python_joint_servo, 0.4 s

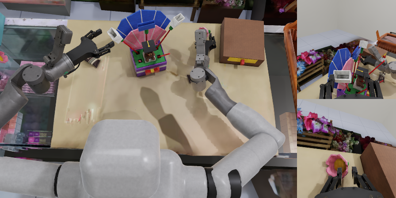R joints 44 46 -66 -93 61 17 -55, 620 -286 40, 93 -24 -27, -13 -93 35, 21. L joints -94 84 91 -126 -99 10 -5, 455 116 285, 66 -74 -13, -73 -67 13, 63. Camera 2 -45 1040, 31 1 -95, 2 -100 -1
right.servo_j([0.761, 0.804, -1.157, -1.628, 1.058, 0.300, -0.953])
right.gripper.move(0.021)
left.servo_j([-1.634, 1.473, 1.582, -2.195, -1.728, 0.181, -0.095])
left.gripper.move(0.063)

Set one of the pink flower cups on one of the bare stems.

right.servo_j([0.782, 0.777, -1.159, -1.565, 1.046, 0.288, -0.918])
right.gripper.move(0.005)
